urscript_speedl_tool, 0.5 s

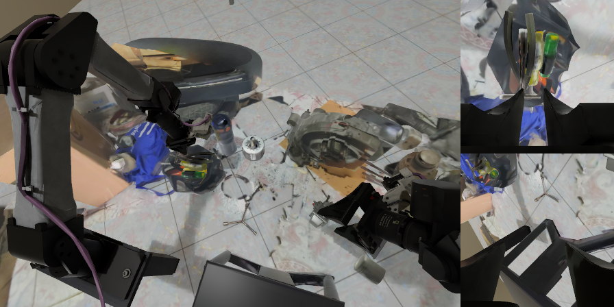R 168 536 99, -48 71 51, 57 70 -43, 76. L -250 604 370, 30 95 -10, -6 -9 -99, 24. Camera 821, -13 86 49, 99 15 0

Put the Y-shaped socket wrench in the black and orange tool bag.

speedl(in_tool([0.000, 0.000, 0.000, 0.00, 0.00, 0.00]), a=5) # right
rq_move(32) # right
speedl(in_tool([0.049, 0.076, 0.070, 0.14, -0.03, -0.47]), a=5) # left
rq_move(185) # left
